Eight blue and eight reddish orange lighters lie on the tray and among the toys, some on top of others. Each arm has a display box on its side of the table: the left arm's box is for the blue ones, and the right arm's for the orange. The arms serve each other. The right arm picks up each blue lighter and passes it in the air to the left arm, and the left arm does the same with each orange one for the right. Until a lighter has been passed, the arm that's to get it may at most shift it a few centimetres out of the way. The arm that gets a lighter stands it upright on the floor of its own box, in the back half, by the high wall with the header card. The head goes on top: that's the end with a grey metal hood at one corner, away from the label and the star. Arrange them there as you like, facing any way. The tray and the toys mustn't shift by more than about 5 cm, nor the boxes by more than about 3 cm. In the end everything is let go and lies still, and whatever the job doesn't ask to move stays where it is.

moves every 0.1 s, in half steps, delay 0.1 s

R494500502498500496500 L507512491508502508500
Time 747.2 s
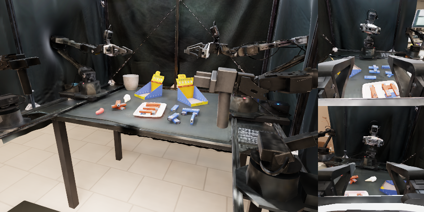C518 R536507498405493531468513406061 L461510527593496464536504593062

R490502507498500494500 L513526484514504513500
R484500509494502492500 L519538472523508523500
R481496512494502492500 L521540463528512525500
R478496514493502490500 L519542459532514528485
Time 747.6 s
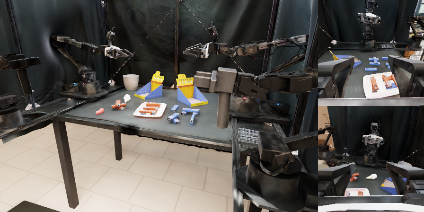C518 R535508499405498531469512406061 L463518524592513462538499592062

R474496516493502490500 L515544459533516527485
R472498516493504488500 L511542460533516525491
R470498517492504486500 L507542462533518525500
R470498517492504486485 L504542463533520525500
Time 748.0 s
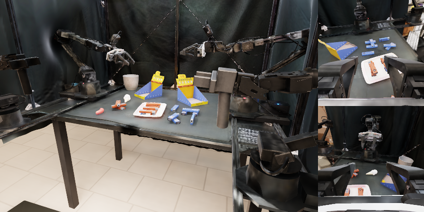C518 R531509501406506532469511406061 L464527519585535460546490588047

R470498515492502486485 L501542462531520526500
R471500515492502486491 L495538463529520527500
R471498515492502486500 L494538466528520525500
R471500515490502487500 L490534467529522522500
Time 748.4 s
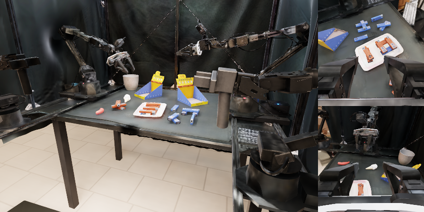C518 R526511504407518533468509406047 L463539513569560460560483578047

R471500515490502487500 L487536471530522524500
R471500515490502487500 L484532472530524524500
R473500514490502487500 L484530472529524522500
R473500514493502488500 L480528474529524522500
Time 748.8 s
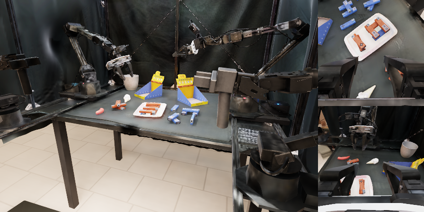C518 R521514505410530532468506405047 L460548509552578466573481566047

R473500514493502488500 L479528476529526522500
R473500514493502488500 L475526478527526523500
R475500513492502486500 L476522480527526523500
R475500513490502487500 L472520481526526524500
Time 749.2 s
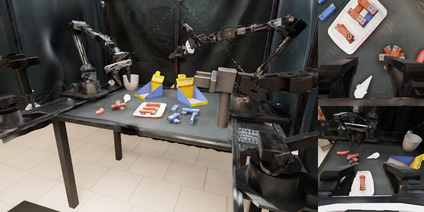C518 R517517507414540531468504405047 L455555507533591475584483551047

R475498513491504489500 L471518482525526522500
R476498510492502491500 L471516482525526522500
R476498510493502490500 L469514483526528524500
R480498509493502490500 L470512487526528524500
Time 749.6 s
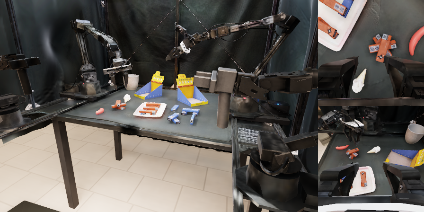C518 R513520509419550529467501406047 L449561506514598488593491535047

R480496509494502492500 L469510489524528525500
R486492508496502495500 L480514489515520515500
R489486505 L489516490508512508500
R493484505498500501500 L498512490501508502500
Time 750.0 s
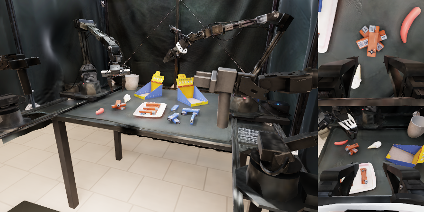C518 R511522510422556528466500406047 L444565506501600498597499524047

R495484504 L502508490499506498500
R495484504 L501508493
R495482504501500502500 L498510494500504500500
R495482504 L494510496
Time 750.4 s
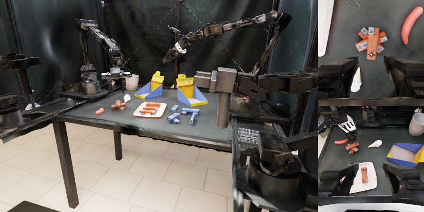C518 R510523510423558527466499406047 L445568505501600499597500522047

R495480504 L494512496501506502500
R497480503 L494508496
R497480503 L494500496
R497482503 L492496497
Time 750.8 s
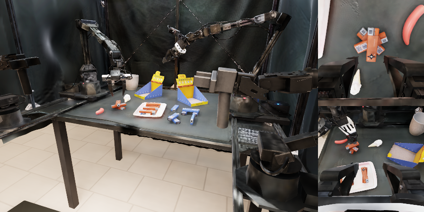C518 R510523510423558527466499406047 L444570505499600500598501521047

R499484503 L495496498
R501490502 L495496498
R500494500 L497494497
R500496500 L495494498
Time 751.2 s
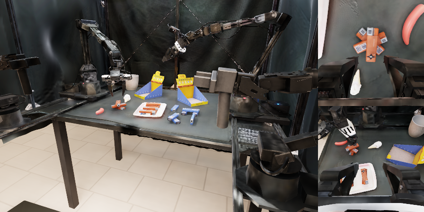C518 R509521510422557527466499406047 L444570505499600500598501521047

R500496500 L497494499
L499494498
L500496500
hold
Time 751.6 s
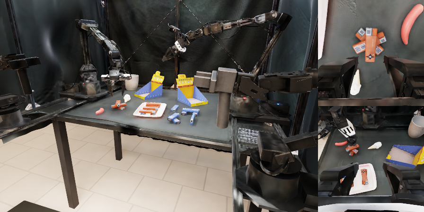C518 R509521510422557527466499406047 L444570504499600500598501520047

hold
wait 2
L501516497
L501528497
L499536498
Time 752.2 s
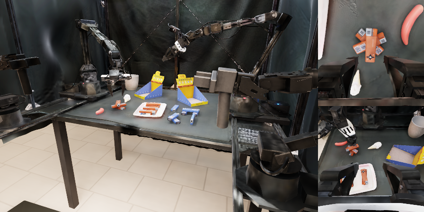C518 R509520510422557527466499406047 L444571504500600499598500520047

L497538499
L497532499503502501500
L500528500
L499526503
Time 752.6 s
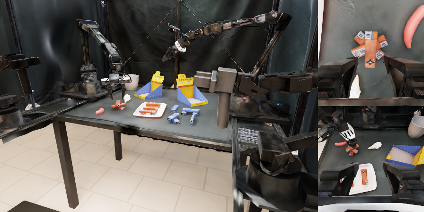C518 R509520510422557527466499406047 L444575503501600499598500519047

L499526503
L499524503
L499524503
L499518503
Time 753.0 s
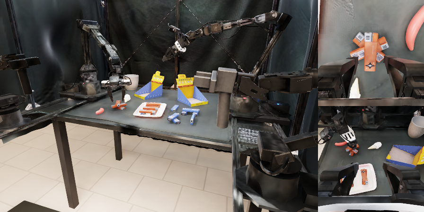C518 R509520510422557527466499406047 L444578503501600499598500519047

L500512504
L500508504
L500508504
L500508504
L500508504
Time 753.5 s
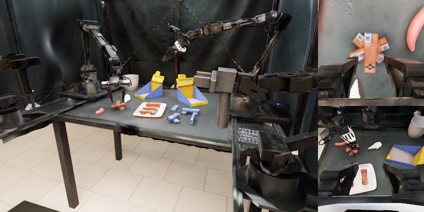C518 R509520510422557527466499406047 L444579503501600499598500519047

L499506503
L499504503
hold
hold
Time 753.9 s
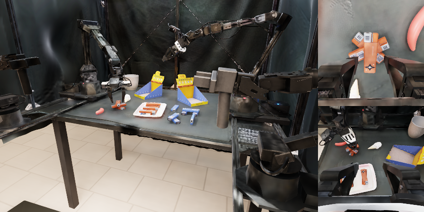C518 R509520510422556528466499406047 L444580504500600500598500518047

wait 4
L502500499500500500460
L502500499500500500460
L500500500500500500467
L500500500500500500477
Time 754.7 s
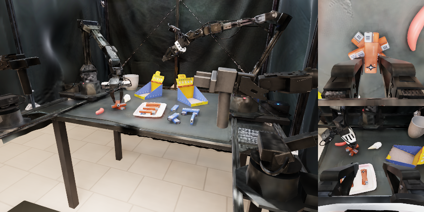C518 R509520510422556527466499406047 L444580504500600500598500518024

L500500500500500500477
L502498499498500501477
R499500503 L501476497
R494500502 L501452497
R493500503 L517428495492492492490
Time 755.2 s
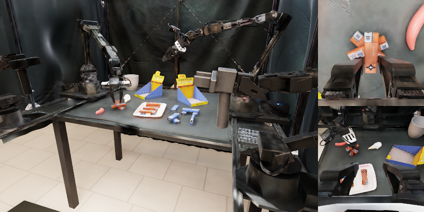C518 R509520510422556527466499406047 L443579504499600501598501519024

R493500503 L533416490487484486490
R493500503 L551432491481474482490
R492502501499500498500 L560450493480468478490
R492502501 L568458497476466475490
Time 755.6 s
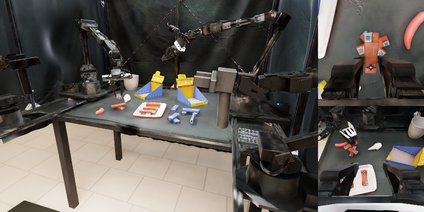C518 R508520511422556528466499406047 L448569504506600494595496531024

R493502503 L569458494475468474490
R493502503 L569456498475468474490
R492504501 L566456502476466475490
R492504501 L564456507476468475490
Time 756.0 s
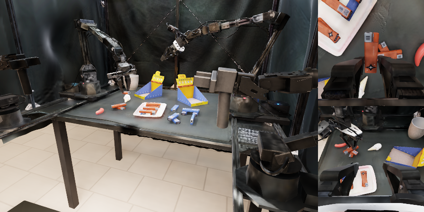C518 R507520511422556528466499406047 L457564503520597485587489548024

R493502503 L565454509476468475490
R493502503 L563450514474468476490
R493504503 L560450518474468476490
R492502501 L558448518474468476490
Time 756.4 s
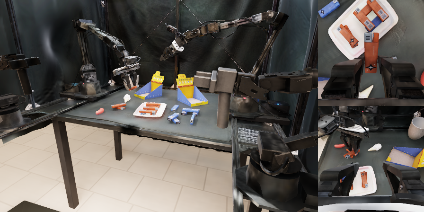C518 R506520511422557528466499406047 L469556504538589477572487568024

R490500502 L558446518474468476490
R491502504 L555444522474470476490
R491502504 L555440526474470476490
R491502504 L555436531472470475490
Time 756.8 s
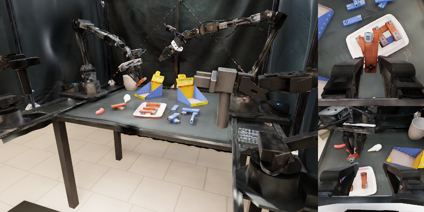C518 R505520512422557528466499406047 L477549507552581473558490581024

R491500504 L552436530474472476490
R494500501 L536452522481482482490
R494500501 L528456520485486485490
R494500502 L527456521485486485490
